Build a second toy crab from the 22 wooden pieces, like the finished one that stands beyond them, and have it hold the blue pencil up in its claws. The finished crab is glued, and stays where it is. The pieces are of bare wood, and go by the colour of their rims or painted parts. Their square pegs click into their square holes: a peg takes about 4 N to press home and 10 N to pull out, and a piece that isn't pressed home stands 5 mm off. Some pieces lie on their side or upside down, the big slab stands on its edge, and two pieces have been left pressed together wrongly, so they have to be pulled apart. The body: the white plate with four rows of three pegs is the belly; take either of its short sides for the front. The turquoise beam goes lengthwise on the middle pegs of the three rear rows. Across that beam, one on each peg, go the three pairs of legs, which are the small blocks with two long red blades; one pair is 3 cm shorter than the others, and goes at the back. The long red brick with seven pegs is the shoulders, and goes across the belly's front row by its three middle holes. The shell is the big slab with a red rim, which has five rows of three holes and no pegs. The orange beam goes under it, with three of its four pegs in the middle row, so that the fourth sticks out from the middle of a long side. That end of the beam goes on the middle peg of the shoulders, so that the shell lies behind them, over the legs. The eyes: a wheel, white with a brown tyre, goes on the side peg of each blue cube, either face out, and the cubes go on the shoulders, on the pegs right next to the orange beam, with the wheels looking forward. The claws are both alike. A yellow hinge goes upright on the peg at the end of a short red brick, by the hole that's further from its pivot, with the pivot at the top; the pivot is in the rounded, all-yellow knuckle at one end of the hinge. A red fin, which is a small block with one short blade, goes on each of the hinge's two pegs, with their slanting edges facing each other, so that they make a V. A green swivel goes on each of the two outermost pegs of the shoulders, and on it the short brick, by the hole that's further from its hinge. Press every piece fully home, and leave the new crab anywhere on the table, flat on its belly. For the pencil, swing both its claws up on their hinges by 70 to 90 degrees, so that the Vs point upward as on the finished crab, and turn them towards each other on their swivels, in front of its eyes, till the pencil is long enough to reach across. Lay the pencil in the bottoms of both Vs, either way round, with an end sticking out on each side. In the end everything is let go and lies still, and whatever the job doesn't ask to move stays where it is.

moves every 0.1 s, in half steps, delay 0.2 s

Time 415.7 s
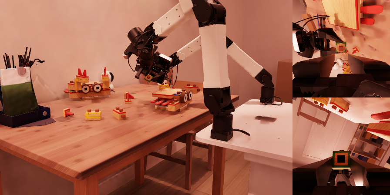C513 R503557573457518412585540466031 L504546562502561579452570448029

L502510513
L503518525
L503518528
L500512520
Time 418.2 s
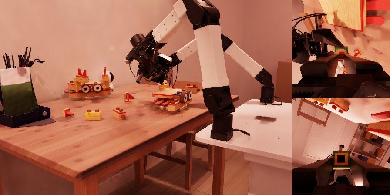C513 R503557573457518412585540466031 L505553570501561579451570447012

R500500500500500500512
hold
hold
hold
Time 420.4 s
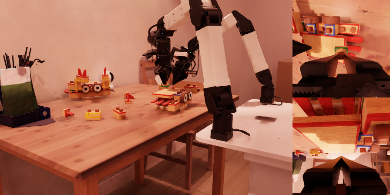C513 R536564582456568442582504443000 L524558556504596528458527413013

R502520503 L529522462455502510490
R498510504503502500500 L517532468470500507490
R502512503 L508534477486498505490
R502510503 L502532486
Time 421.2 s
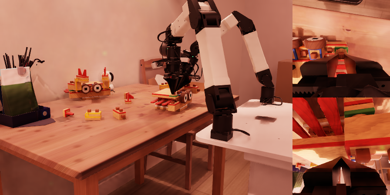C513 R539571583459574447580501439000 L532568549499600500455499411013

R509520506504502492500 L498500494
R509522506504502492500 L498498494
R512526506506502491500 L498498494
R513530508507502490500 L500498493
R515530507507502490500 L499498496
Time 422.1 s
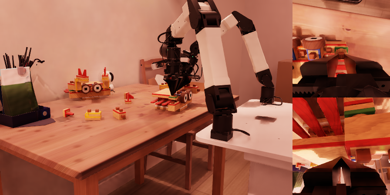C513 R539571583459573446580500439000 L532569549498600500455499411013

R513528508507502490500
R513528508507502490500
R513530508507502490500
R513530508509502491500
R513530508509502491500
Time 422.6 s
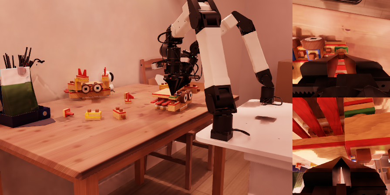C513 R539571583459573446580500439000 L532569549498600499455498411013

R513530508509502491500
R513528508509502491500
R513530508509502491500
R513530508507502490500
R513528508507502490500 L500504503
R513528508507502490500 L499506506
R513530508509502491500 L499508506
R513530508509502491500 L499510506
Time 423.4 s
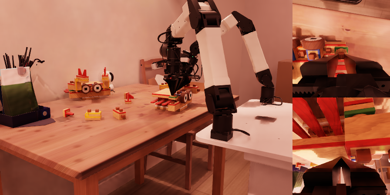C513 R539571583459573446580500439000 L532569549498600499455498411013

R513528508509502491500 L499510506
R513530508507502490500 L499510506
R513530508507502490500 L498508504
R513528508509502491500 L500508503
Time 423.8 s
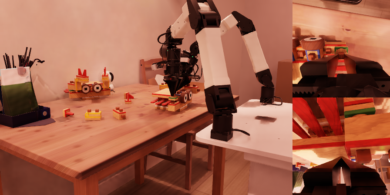C513 R539571583459573445580500439000 L532570549498600499455498411013

R513530508509502491500 L500508503
R513530508509502491500 L500508503
R513530508509502489500 L500510503
R513530508509502489500 L500512500
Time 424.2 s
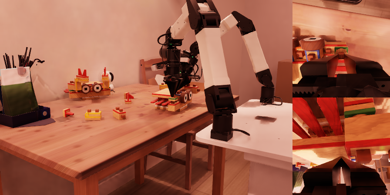C513 R539571583458573445580500439000 L531571549498600499455498411013

R513530508510502490500 L498512501
R513530508509502491500 L500514503
R513530508509502491500 L500518500499502498490
R513530508510502490500 L500522500496500498490
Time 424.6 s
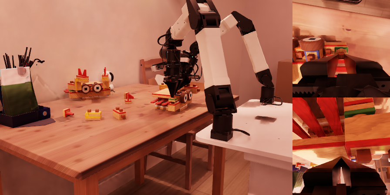C513 R539571583459573445580500439000 L531571549498600499455498411013

R513530508510502490500 L500522500
R513530508510502490500 L503520500
R513530508510502490500 L503520500
R513530508510502490500 L500520500
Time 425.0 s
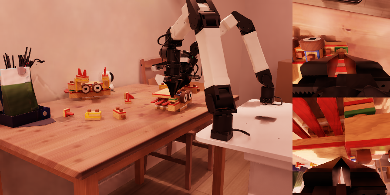C513 R539571583459573445580500439000 L531571549498600499455498411013

R513530508510502490500 L500520500
R513530508510502490500 L502520499
R513530508510502490500 L502520499
R513530508510502490500 L500520500
R513530508510502490500 L501520502
R513530508510502490500 L503520500
R513530508510502490500 L502520499
R513530508510502490500 L500520500
R513530508510502490500 L500520500
R513530508510502490500 L501504502499502498490
R513530508510502490500 L501488502
R513530508510502490500 L501488502
R513530508510502490500 L503488500
R513530508510502490500 L503496500
R513530508510502490500 L501500502
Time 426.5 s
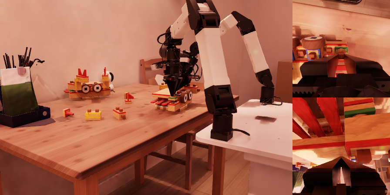C513 R539571583459573445580500439000 L531570549498600499455498411013

R513530508510502490500 L500504503
R513530508510502490500 L501506504
R513530508510502490500 L501508504
R513530508510502490500 L499510506
R513530508510502490500 L499508506
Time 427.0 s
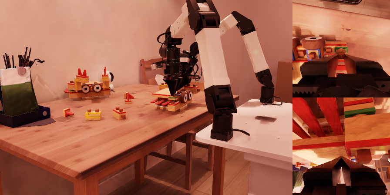C513 R539571583459573445580500439000 L531570549498600498455498411013

R513530508510502490500 L501508504
R513530508510502490500 L501508504
R513530508510502490500 L501508502
R513530508510502490500 L501510502
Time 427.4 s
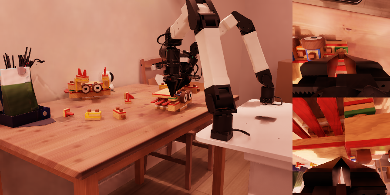C513 R539571583459573445580500439000 L531570550498600499455498411013

R513530508510502490500 L501510502
R513530508510502490500 L501512504
R513530508510502490500 L501514502
R513530508510502490500 L501514502
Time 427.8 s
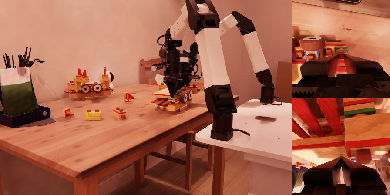C513 R539571583459573445580500439000 L531571550498600498455498411013

R513530508510502490500 L503516500
R513530508510502490500 L503512500
R513530508510502490500 L503510500
R513530508510502490500 L503508500
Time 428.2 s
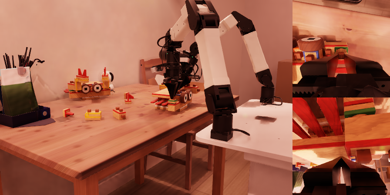C513 R539571583459573445580500439000 L531573550498600499455498411013

R513530508510502490500 L502508499
R513530508510502490500 L502508499
R513530508510502490500 L503506500
R513530508510502490500 L503506500
R513530508510502490500 L502506499
R513530508510502490500
R513530508510502490500
R513530508510502490500
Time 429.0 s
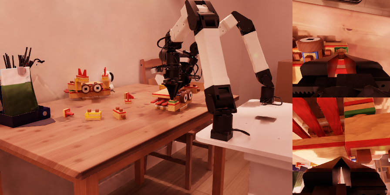C513 R539571583459573445580500439000 L531574550498600499455498411012

R513530508510502490500
R513528508509502491500
R513528508509502491500 L500504500
R513528508510502490500 L500508500
R513528508510502490500 L502508499
R513528508509502489500 L502508499
R513528508507502490500 L500502500
R513528508509504491500 L498498501
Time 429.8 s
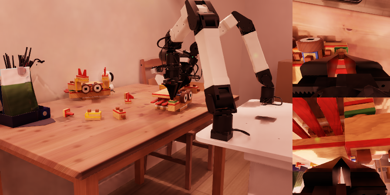C513 R539571583459573445580500439000 L531574550498600499455498411013

R513528508509502491500 L500498500500500500515
R513528508507502490500 L501500502501500502515
R513528508507502490500 L501498502501500502511
R513528508507502490500 L497496502
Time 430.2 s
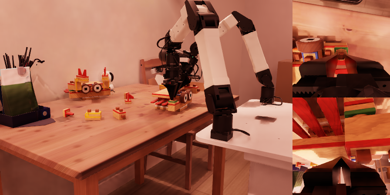C513 R539571583458573445580500439000 L531574550499600499455498411024

R513528508507502490500 L498496501
R513528508509502491500 L498496501
R513528508509502491500 L497496500
R513528508507502490500 L492466499
R513528508507502490500 L486438498
